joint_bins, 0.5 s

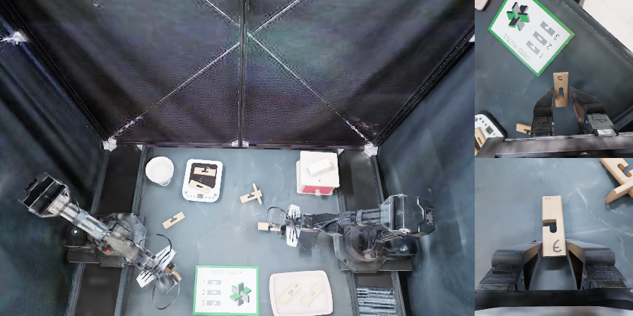R joints -12 -5 60 1 0 -2, 59 -152 28, 10 54 -84, 99 -15 2, 27. L joints -30 -25 61 1 27 13, -124 238 77, -21 -38 -90, -72 68 -12, 28. Camera -222 7 1257, 43 0 -90, 2 -100 1

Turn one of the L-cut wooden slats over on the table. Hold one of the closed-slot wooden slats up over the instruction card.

129 139 136 126 99 141 0 128 128 128 128 128 128 0
